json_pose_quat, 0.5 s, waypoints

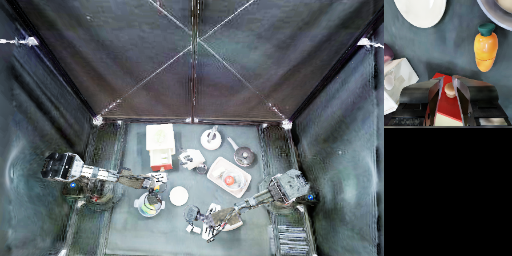R -156 -99 92, 1 -2 -100, -95 31 -1, 53. L 64 157 83, 32 -31 -90, -12 93 -36, 9. Camera -233 6 1242, 45 0 -89, 2 -100 1
{"right": {"position": [-0.156, -0.099, 0.092], "rotation": [0.002, 0.589, -0.808, 0.009], "gripper": 0.053}, "left": {"position": [0.064, 0.157, 0.083], "rotation": [0.148, -0.087, 0.970, -0.173], "gripper": 0.009}}

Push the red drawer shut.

{"right": {"position": [-0.160, -0.092, 0.095], "rotation": [-0.001, 0.590, -0.807, 0.005], "gripper": 0.052}, "left": {"position": [0.064, 0.155, 0.078], "rotation": [0.158, -0.077, 0.968, -0.178]}}
